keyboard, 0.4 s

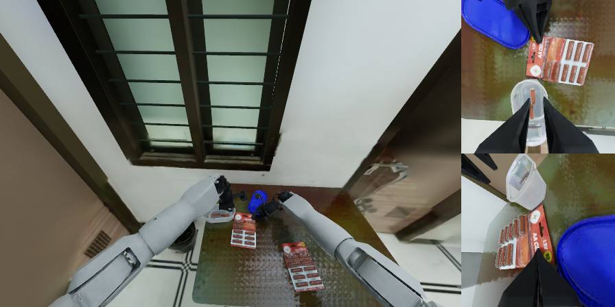R 134 791 429, -81 55 -22, 22 62 75, 0. L 3 702 432, 25 97 1, 2 1 -100, 23. Base. Camera 804, 0 61 79, 100 -1 0

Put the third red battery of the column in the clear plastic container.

L> d58 f4 s51 k1 e6 l8 x1
